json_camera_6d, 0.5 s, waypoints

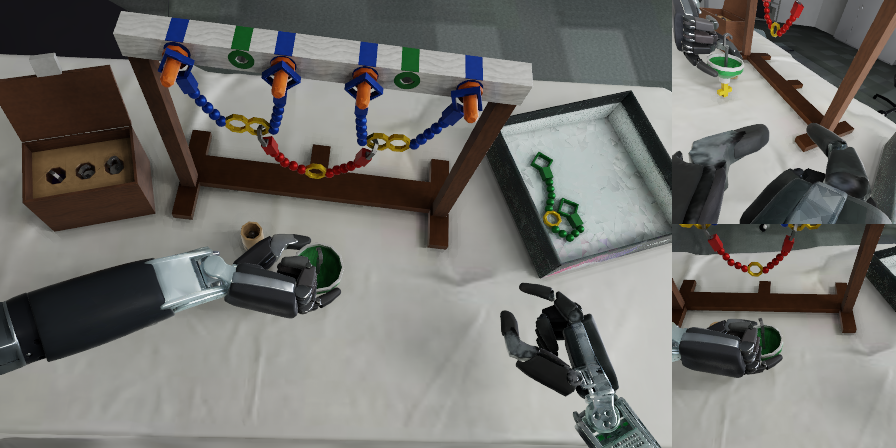R 220 99 643, -74 -54 41, 62 -77 12, 33, tips 9 15 127, 9 77 144, -2 35 87, -18 32 83, -36 29 82. L -22 58 708, 73 -26 63, 52 81 -27, 68, tips -7 -7 124, -8 87 144, 4 33 85, 21 31 80, 37 31 78. Camera 757, 7 -40 -91
{"right": {"position": [0.220, 0.099, 0.643], "rotation": [-0.254, -0.342, -0.905, 0.625, -0.772, 0.116], "gripper": 0.033, "thumb": [0.009, 0.015, 0.127], "index": [0.009, 0.077, 0.144], "middle": [-0.002, 0.035, 0.087], "ring": [-0.018, 0.032, 0.083], "little": [-0.036, 0.029, 0.082]}, "left": {"position": [-0.022, 0.058, 0.708], "rotation": [0.436, -0.527, -0.730, 0.520, 0.809, -0.274], "gripper": 0.068, "thumb": [-0.007, -0.007, 0.124], "index": [-0.008, 0.087, 0.144], "middle": [0.004, 0.033, 0.085], "ring": [0.021, 0.031, 0.080], "little": [0.037, 0.031, 0.078]}}

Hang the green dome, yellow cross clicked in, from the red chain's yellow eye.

{"right": {"position": [0.220, 0.099, 0.643], "rotation": [-0.255, -0.341, -0.905, 0.623, -0.773, 0.116], "gripper": 0.040, "thumb": [0.009, 0.015, 0.127], "index": [0.009, 0.076, 0.144], "middle": [-0.002, 0.035, 0.087], "ring": [-0.018, 0.032, 0.083], "little": [-0.036, 0.029, 0.082]}, "left": {"position": [-0.022, 0.027, 0.709], "rotation": [0.490, -0.360, -0.794, 0.510, 0.857, -0.073], "gripper": 0.045, "thumb": [-0.007, -0.007, 0.124], "index": [-0.008, 0.086, 0.144], "middle": [0.004, 0.034, 0.085], "ring": [0.021, 0.031, 0.080], "little": [0.037, 0.031, 0.078]}}
